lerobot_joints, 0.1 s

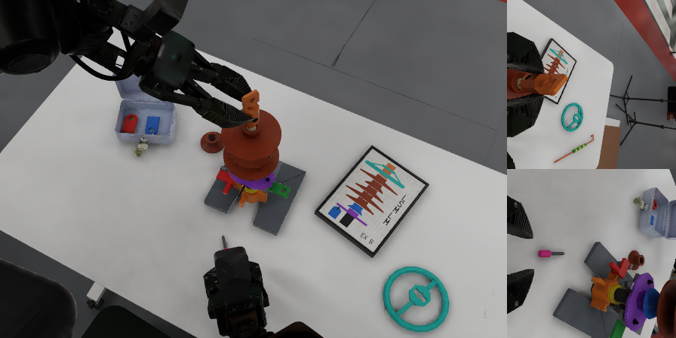R joints -8 -48 39 -134 -55 52 -23, 355 -53 60, 52 47 -71, 67 -74 0, 39. L joints -63 41 -43 -109 51 61 -34, 520 0 329, 26 -78 -56, -95 -31 -1, 24. Camera 157 -213 954, 40 22 -89, 49 -87 0
{"right_j1.pos": -7.9, "right_j2.pos": -47.6, "right_j3.pos": 38.8, "right_j4.pos": -134.4, "right_j5.pos": -54.5, "right_j6.pos": 52.2, "right_j7.pos": -23.1, "right_grip.pos": 41, "left_j1.pos": -62.6, "left_j2.pos": 40.7, "left_j3.pos": -42.7, "left_j4.pos": -109.4, "left_j5.pos": 50.6, "left_j6.pos": 61.0, "left_j7.pos": -34.1, "left_grip.pos": 25}

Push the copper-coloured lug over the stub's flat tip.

{"right_j1.pos": -7.9, "right_j2.pos": -47.6, "right_j3.pos": 38.8, "right_j4.pos": -134.4, "right_j5.pos": -54.5, "right_j6.pos": 52.2, "right_j7.pos": -23.1, "right_grip.pos": 40, "left_j1.pos": -61.7, "left_j2.pos": 41.0, "left_j3.pos": -43.1, "left_j4.pos": -109.5, "left_j5.pos": 50.1, "left_j6.pos": 60.2, "left_j7.pos": -33.9, "left_grip.pos": 12}
